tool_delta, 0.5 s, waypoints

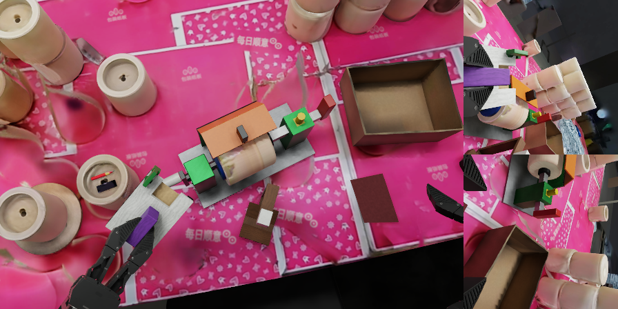R 438 784 171, -50 58 64, 78 -1 62, 108. L -172 739 43, 48 24 85, 76 37 -53, 24. Camera 1021, 0 97 25, 100 0 0

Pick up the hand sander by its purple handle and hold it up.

L595508525479532585476
